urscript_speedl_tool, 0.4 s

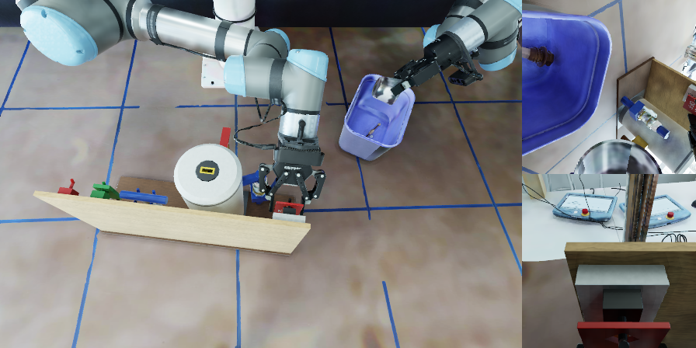R 79 602 195, -8 71 -70, -99 0 11, 64. L 358 565 510, -75 55 -37, -12 -66 -74, 68. Camera 817, 3 91 42, 100 -4 0

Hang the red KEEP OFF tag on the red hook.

speedl(in_tool([0.000, 0.000, -0.001, 0.00, 0.00, 0.00]), a=5) # right
rq_move(70) # right
speedl(in_tool([-0.034, 0.004, -0.006, 0.63, 0.43, 0.74]), a=5) # left
rq_move(176) # left
